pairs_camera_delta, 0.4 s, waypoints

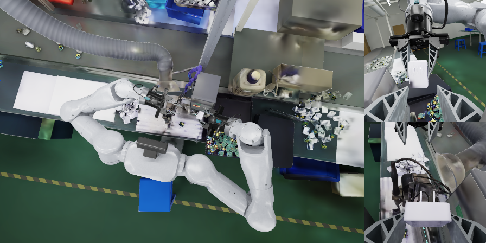R 88 -28 693, -67 -32 66, 39 -92 -5, 37. L -14 -54 678, 94 34 8, -34 93 8, 31. Camera 1142, 0 -10 -100

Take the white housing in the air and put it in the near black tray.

R: position x=+144 y=+15 z=+1 rotation rx=-8.5 ry=+9.4 rz=+5.9 grip=-14 | L: position x=-136 y=-29 z=+5 rotation rx=-2.5 ry=-12.1 rz=-8.3 grip=+30
